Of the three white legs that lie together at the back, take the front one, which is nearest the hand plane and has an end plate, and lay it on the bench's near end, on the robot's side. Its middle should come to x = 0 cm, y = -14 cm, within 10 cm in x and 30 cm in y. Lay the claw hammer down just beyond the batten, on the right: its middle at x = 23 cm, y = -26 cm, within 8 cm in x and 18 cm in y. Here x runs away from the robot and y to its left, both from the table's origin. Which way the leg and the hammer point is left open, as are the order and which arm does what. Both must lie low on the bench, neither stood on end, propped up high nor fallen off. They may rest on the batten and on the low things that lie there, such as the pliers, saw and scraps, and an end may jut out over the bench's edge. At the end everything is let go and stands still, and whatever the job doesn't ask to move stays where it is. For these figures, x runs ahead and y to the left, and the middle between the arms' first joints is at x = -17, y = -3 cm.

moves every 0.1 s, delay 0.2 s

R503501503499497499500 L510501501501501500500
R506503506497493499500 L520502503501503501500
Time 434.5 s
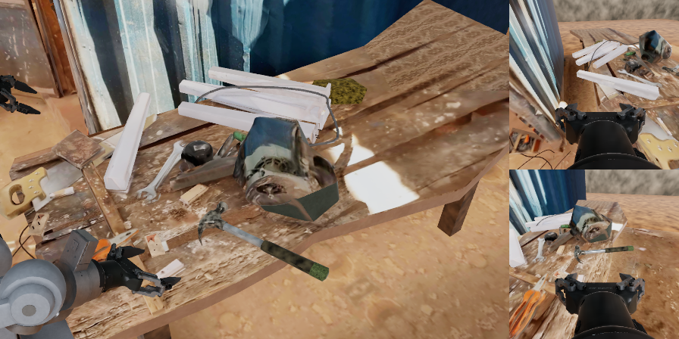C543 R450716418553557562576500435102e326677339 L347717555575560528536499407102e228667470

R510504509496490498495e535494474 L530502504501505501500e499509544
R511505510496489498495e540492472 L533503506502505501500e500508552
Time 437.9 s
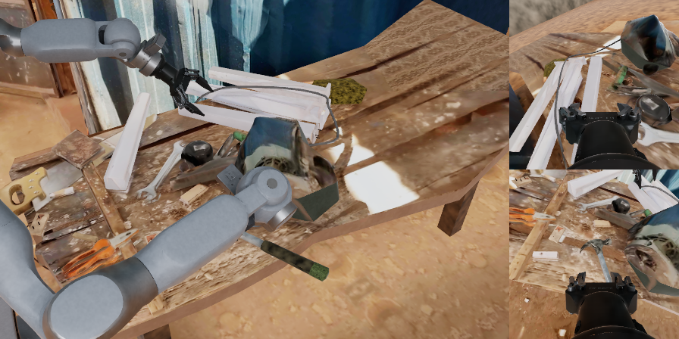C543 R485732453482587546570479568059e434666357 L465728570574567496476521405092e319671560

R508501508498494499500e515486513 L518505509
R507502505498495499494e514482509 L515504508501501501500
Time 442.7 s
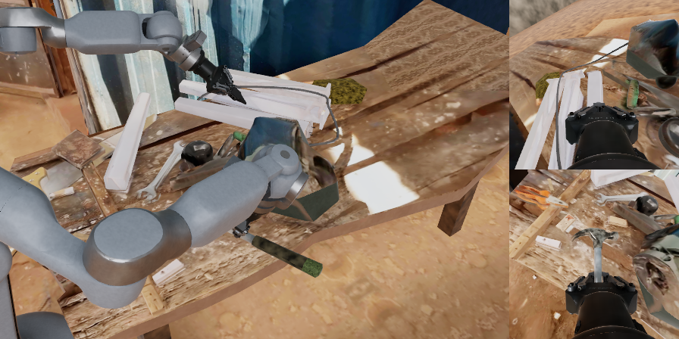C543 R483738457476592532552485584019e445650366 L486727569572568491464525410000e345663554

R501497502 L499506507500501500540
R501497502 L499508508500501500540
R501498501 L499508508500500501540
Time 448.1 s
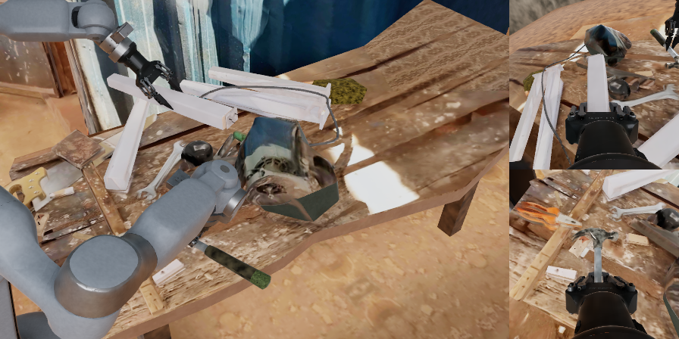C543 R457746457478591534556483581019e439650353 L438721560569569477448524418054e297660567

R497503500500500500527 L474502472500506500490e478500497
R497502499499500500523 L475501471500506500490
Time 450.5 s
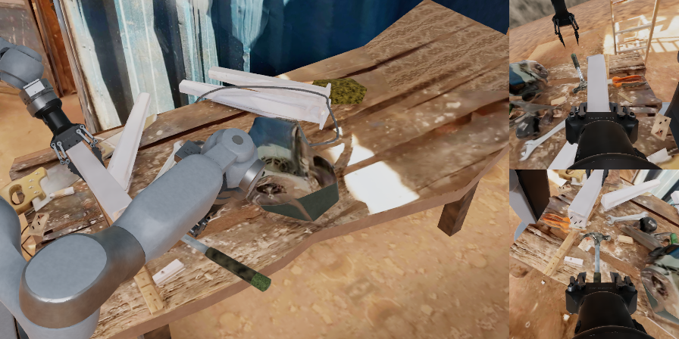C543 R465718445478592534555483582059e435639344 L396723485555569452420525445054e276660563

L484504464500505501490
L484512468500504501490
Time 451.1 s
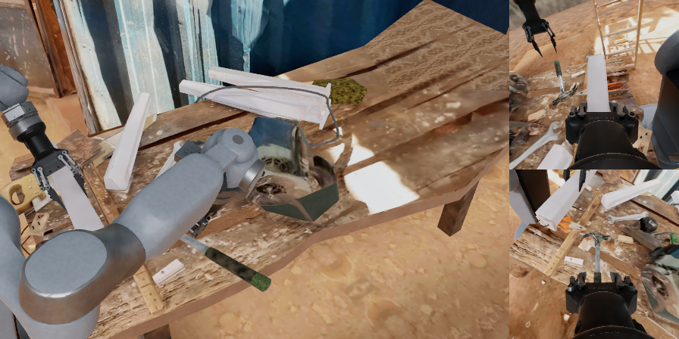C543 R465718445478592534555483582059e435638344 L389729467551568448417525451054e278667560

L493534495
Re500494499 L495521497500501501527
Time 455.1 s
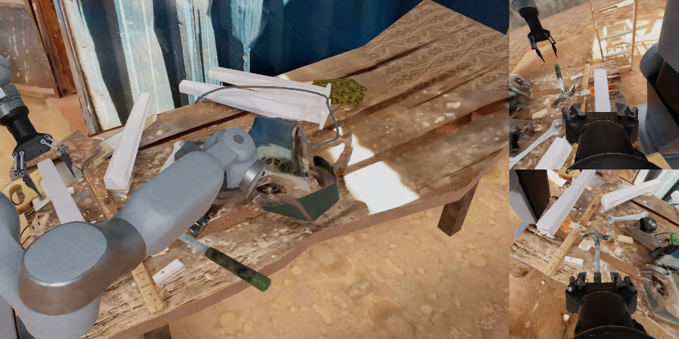C543 R465718445478592534555483582059e436635344 L381717472551569448416525451083e270654563

done
